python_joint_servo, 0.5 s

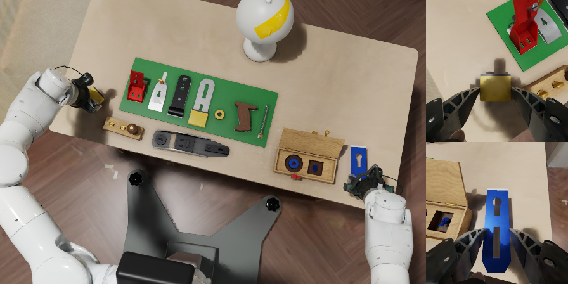R joints 9 -8 -48 -78 86 20 14, 426 -514 49, 50 7 -86, 14 -99 0, 50. L joints -9 -40 53 -61 -82 27 -33, 505 402 52, 22 -15 -96, -57 -82 0, 58. Camera 163 -93 1413, 20 5 -98, 20 -98 -1
right.servo_j([0.163, -0.141, -0.836, -1.356, 1.501, 0.352, 0.244])
right.gripper.move(0.050)
left.servo_j([-0.150, -0.704, 0.925, -1.067, -1.428, 0.472, -0.581])
left.gripper.move(0.058)

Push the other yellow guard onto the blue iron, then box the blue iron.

right.servo_j([0.290, -0.019, -0.772, -1.460, 1.360, 0.505, 0.270])
right.gripper.move(0.038)
left.servo_j([-0.289, -0.661, 0.954, -1.309, -1.346, 0.524, -0.529])
left.gripper.move(0.046)
